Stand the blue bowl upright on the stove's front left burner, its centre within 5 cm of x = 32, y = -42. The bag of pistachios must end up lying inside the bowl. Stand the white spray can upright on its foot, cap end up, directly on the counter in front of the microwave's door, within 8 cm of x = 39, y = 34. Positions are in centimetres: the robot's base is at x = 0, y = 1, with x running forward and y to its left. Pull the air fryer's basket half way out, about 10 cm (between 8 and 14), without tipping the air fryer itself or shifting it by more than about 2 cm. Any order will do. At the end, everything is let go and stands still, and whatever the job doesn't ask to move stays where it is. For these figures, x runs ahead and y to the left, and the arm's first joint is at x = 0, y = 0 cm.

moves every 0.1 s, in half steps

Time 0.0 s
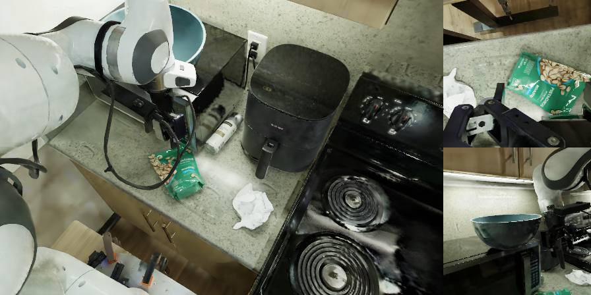C557 R462663359495597475421512560088e437558266

R515516505504498500500
R531534509510494499500
R550554513516490496494
R565568512518488496494
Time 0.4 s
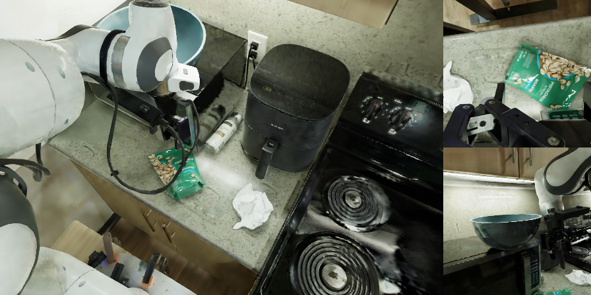C557 R466667361497598480420509559084e438558267

R569570511520486496495
R571570511520486496500
R572570513519484494500
R574570513519484494500
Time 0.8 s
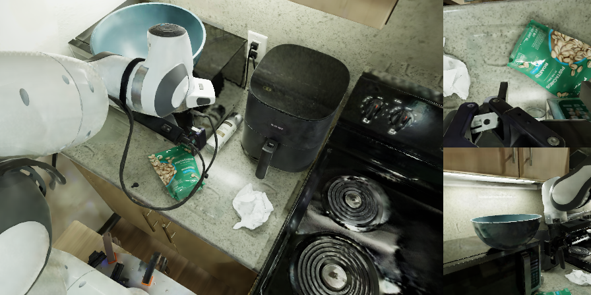C557 R475678363500600490417505555081e440558270

R572572515521484494492
R574572515523484494492
R572572515523484494494
R571570523529484489500
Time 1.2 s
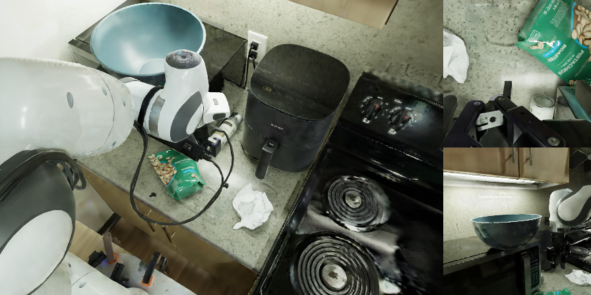C557 R485689367503600503413501550073e444558274

R565564532533486485500
R547548525527490487500
R537538526529492485495
R533526529531494485495
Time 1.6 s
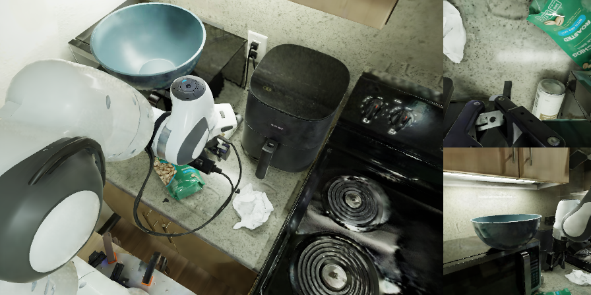C557 R492697372509598519412499547071e448559280

R527520525527496485500
R524518520525498485500
R522514520523498488500
R520512518521500490500
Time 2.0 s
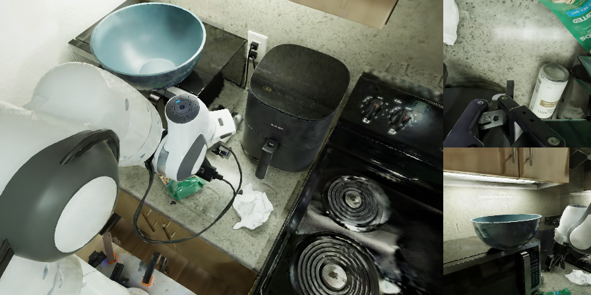C557 R494699376515593532411499545068e451561284

R518512516519500490500
R515508513515500492500
R513508513513500493500
R510508515513498493500
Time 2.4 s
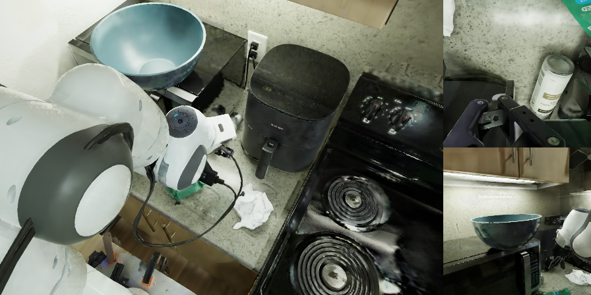C557 R497700378519590540411498546068e453562288

R508508515515498490500
R507508509511498493500
R504506504506498495500
R506502501
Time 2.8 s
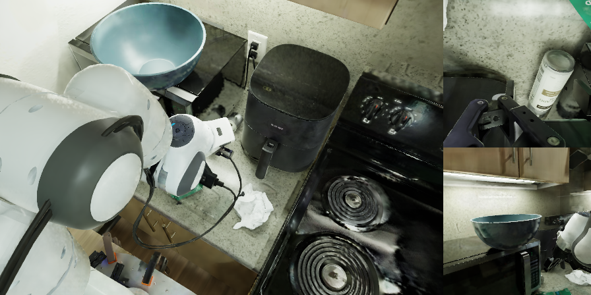C557 R497702379521587544411498546068e455563292

R506498501
R506496501
R506496501
R506496501
R506496501
R504498502
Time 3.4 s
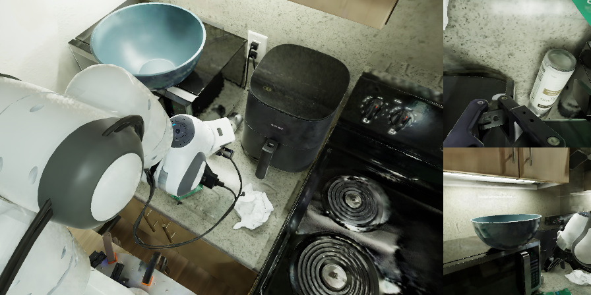C557 R497701380521587545411498546068e455564292

hold
hold
hold
R500504504503502506500
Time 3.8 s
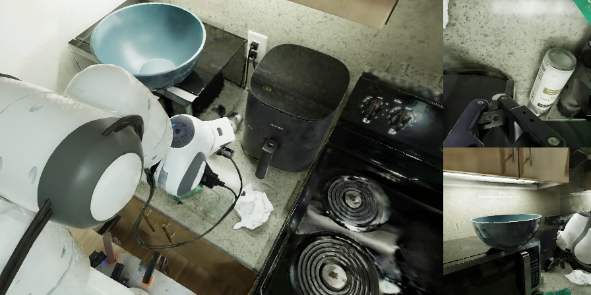C557 R497701380521587545411499545068e456564292

R501508508505504512500
R502516516513510525500
R506522523516514535500
R509528531518518542500
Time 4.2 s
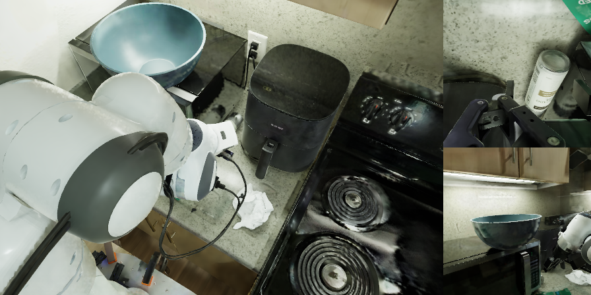C557 R496703380514587548412489546068e463565290

R510530539521518546500
R509526545523518546500
R505522552523518546500
R499518552522516542500
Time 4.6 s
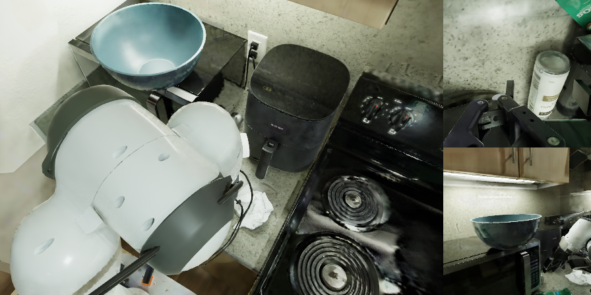C557 R497708382501584554420468551068e481572287

R499512550522514540500
R499512548520514534500
R501512548519512532500
R499518550515510527500
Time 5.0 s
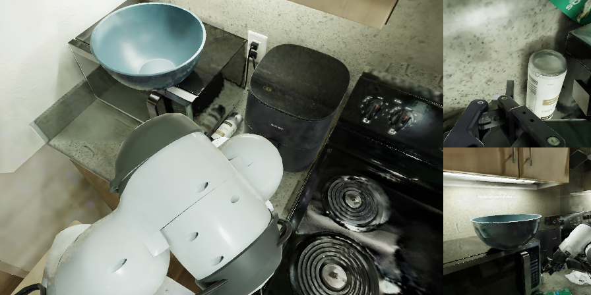C557 R497712387491579560429453552068e495581284

R497524553512508521500
R499524550509508513500
R501522546507506507500
R502520540504504504500e513528531
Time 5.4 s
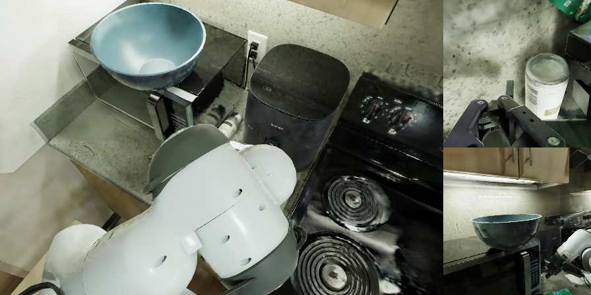C557 R495717391487576563434446551068e502589286

R506514536e509522525
R513504525502500496500
R520496514501498490500
R527492505498494482500
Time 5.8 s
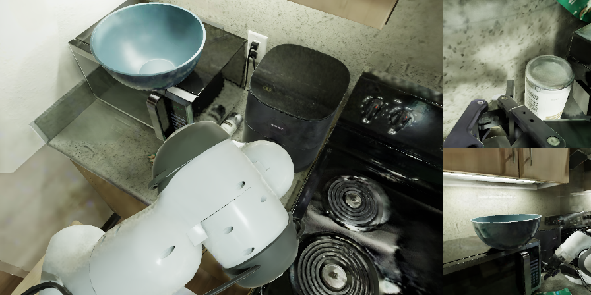C557 R495719393487576563432447550068e502591289

R530488501496492476500
R536482498493488469495
R540476494492486463495
R539472492490484457495
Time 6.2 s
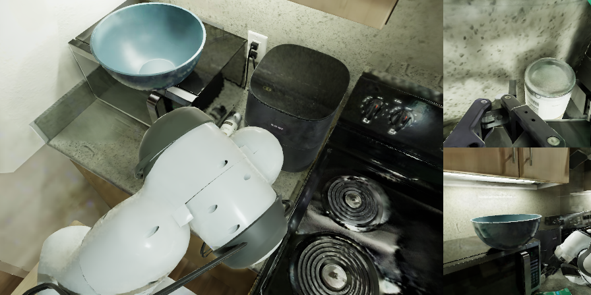C557 R499720393493579561422458546063e497588294

R535470490487484453500
R527468487485484455500
R518466484486484457500
R514466482488486461500
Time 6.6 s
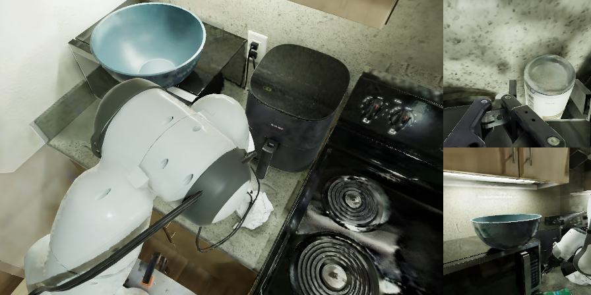C557 R503719393505583556410479539063e484582303

R514470480491488467500
R502478484494492477500
R495484486494496484500
R487490489497498490500
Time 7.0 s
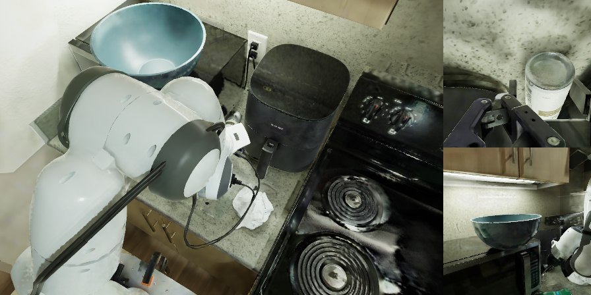C557 R504717392513584553407492535063e474579308

R483492492497500492500
R487490491
R491490491
R497488490
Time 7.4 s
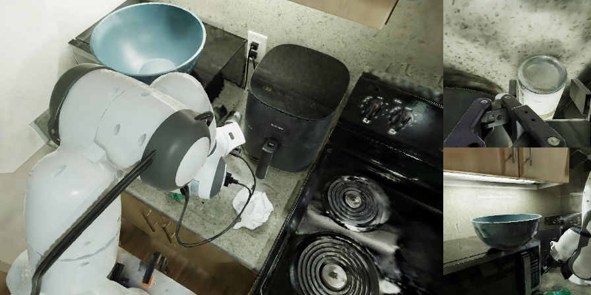C557 R502718392514584553406494535063e471578310

R501486490
R501486490
R499486490
R497488490
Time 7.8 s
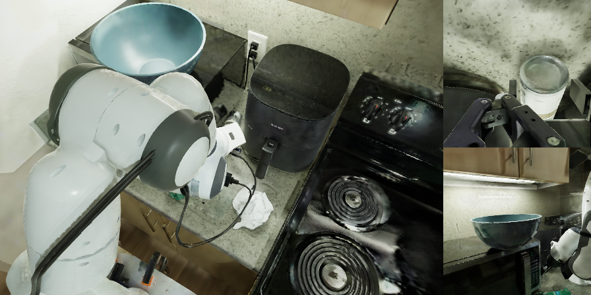C557 R502718392515584553406495535063e471578310

R497488490
R497488492
R497490494
R497492494
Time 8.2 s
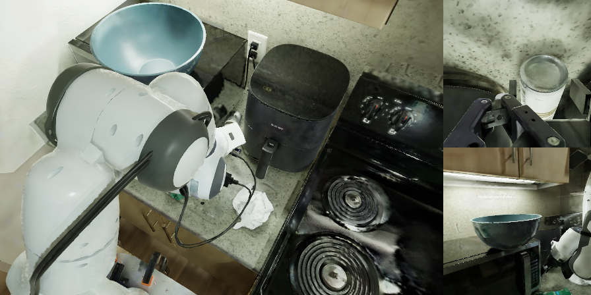C557 R502717391515584553406495535063e471578309

R498492496
R498494496
R498492496
R498492496
R498492496
R498494496
R498494496
R498494496
R498494496
R498496496
R498496496
R498496496
R498496498
R500496498
R498496498
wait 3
R501510506500498504500
R501522512501496508500
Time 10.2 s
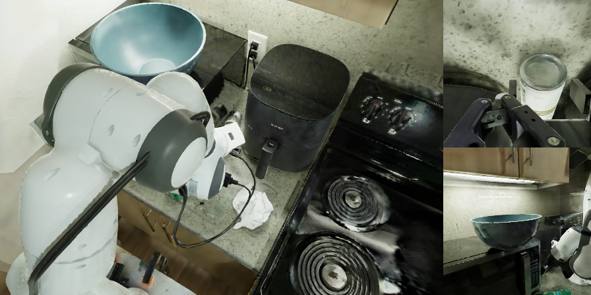C557 R502717391515584553406495535063e471577309

R504530518503494510500
R508538523503494512500
R511538527503496512500
R509536529503498512500
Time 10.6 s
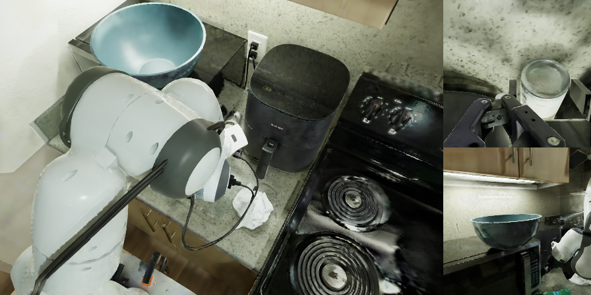C557 R502719391511584554405492531063e475579308

R505528528503500510500
R502522524503500510500
R500516520503502508460
R502512518503502508460
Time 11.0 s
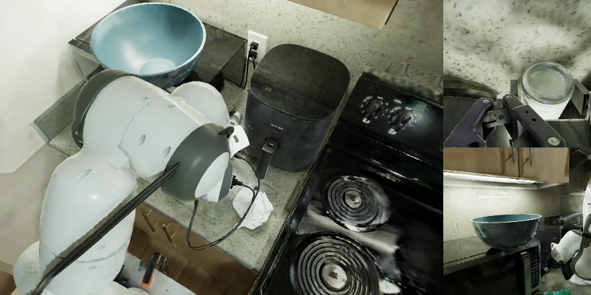C557 R502721392509584554405491531057e478581309

R502512516503502506460
R502510516503502506460
R502510516503502506460
R502510516503502506460
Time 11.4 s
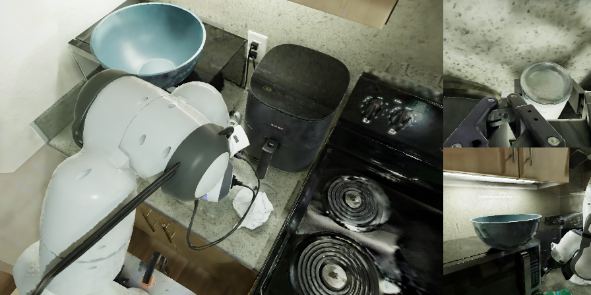C557 R502721392509584554405491531053e478581309

R502510516503502506490
R502510516503502506490
R502510516503502506490
R503510512
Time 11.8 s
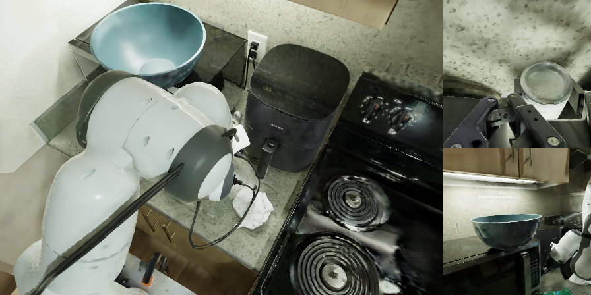C557 R503721394509583555406489531053e479582309

R503510506
R500512502
R498512500
R498512498
R497494486494500499490
R495476472491500495490
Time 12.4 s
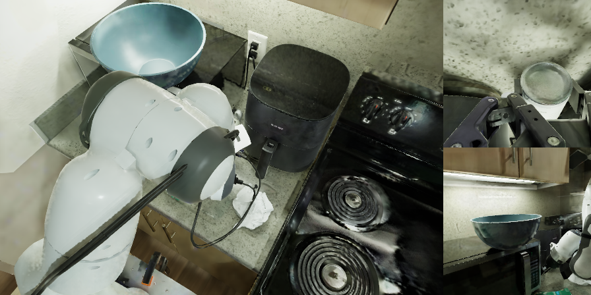C557 R503721395508583555406488532053e479582309

R488450443478498486490
R483426415468498477490
R475400396458500480490
R465380391454500486490
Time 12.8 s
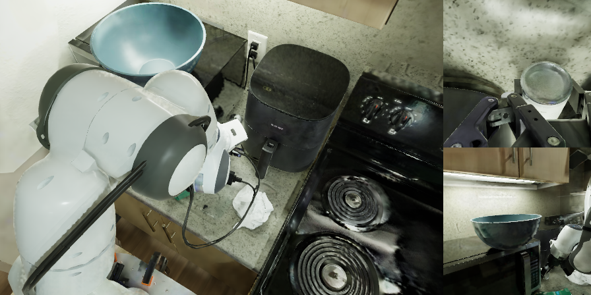C557 R502716387513590542405499532053e469574304

R463366389454500499490
R481394407468500501490
R484400403467498507490e388440385
R477404388467494509490
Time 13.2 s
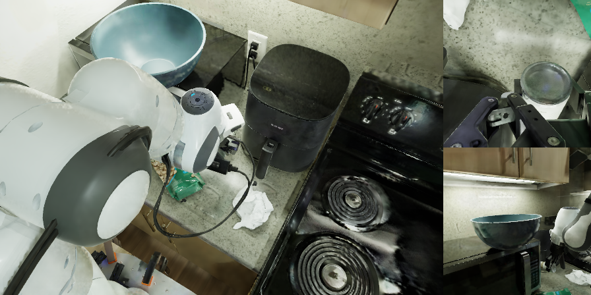C557 R499702377511596524406503533053e456562287

R464396381469490511490
R458400384481478506490
R456414386488468503490
R460436402494468503490
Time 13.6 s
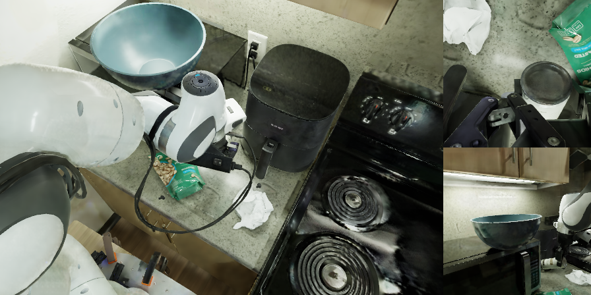C557 R495690363505599512403502523053e442558274

R461454409500462502490e410498405
R462464421502460504490e425504413
R470472439504466504490
R471474447506464503490
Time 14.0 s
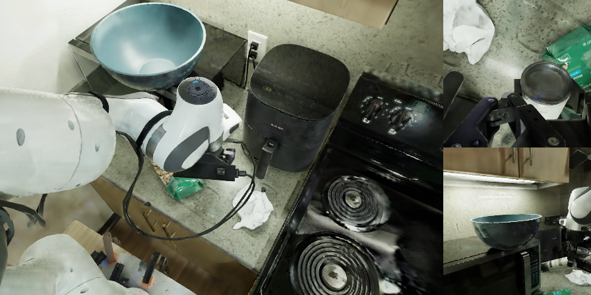C557 R492686353502599512400501506053e433558265

R469476455506462503490
R470480463506466503490
R469480471508462503490
R468482477510460503490
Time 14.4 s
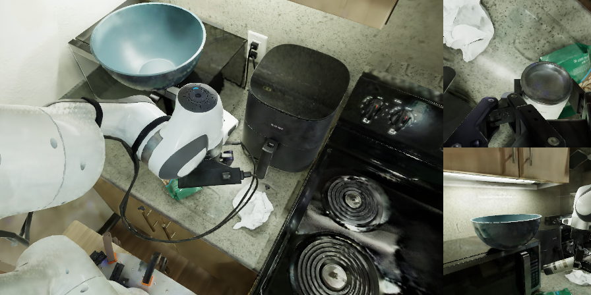C557 R490685349499599512401501488053e431558260

R470482481511466505490
R468484481511466505490
R468484483511462505490
R470484485511466505490
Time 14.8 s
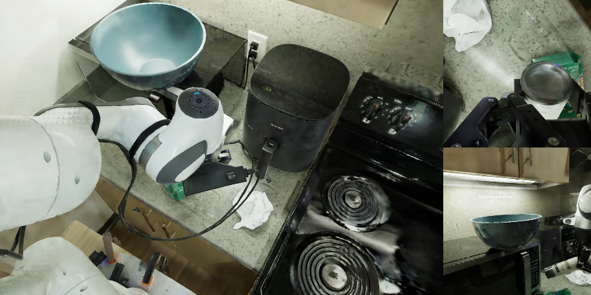C557 R488684347496599514404500472053e430559257

R471484487511468505490
R471484489511470505490
R473486491508478503490
R477488492508486503490
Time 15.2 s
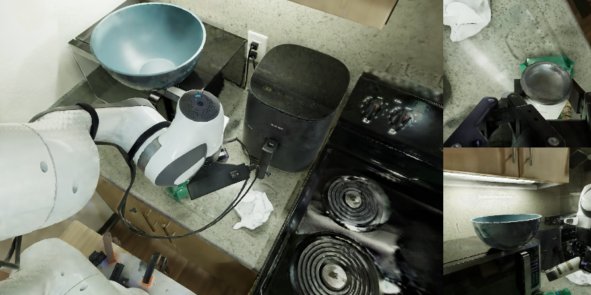C557 R487683346494599514408500460053e430559254

R479488494506492503490
R481490496506496503490
R483490496506496503490
R483490496506496503490
R483490496506496503490
R483490496506496503490
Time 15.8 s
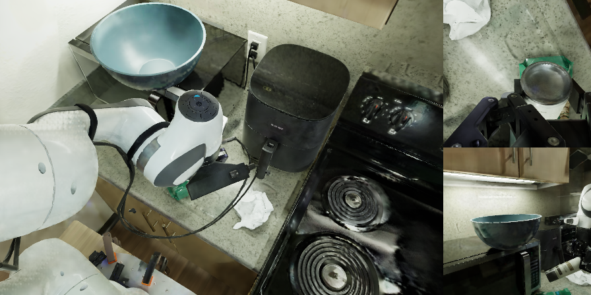C557 R486683346494599514409500459053e430559254

R483490496506496503490
R485490495506498503490
R489490495
R494494497
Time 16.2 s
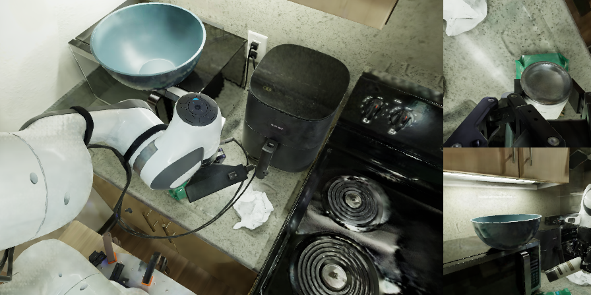C557 R484682345492598517409500458053e429559251

R498496498
hold
hold
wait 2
R477504508502494504490
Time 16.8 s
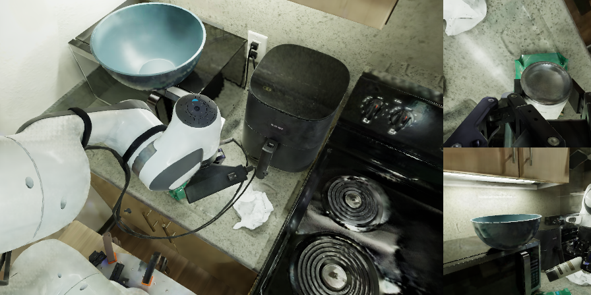C557 R484682345492598517410500457053e429560250

R455510515504488504490
R432514521505482506490
R418518524507478505490
R418518524508478503490
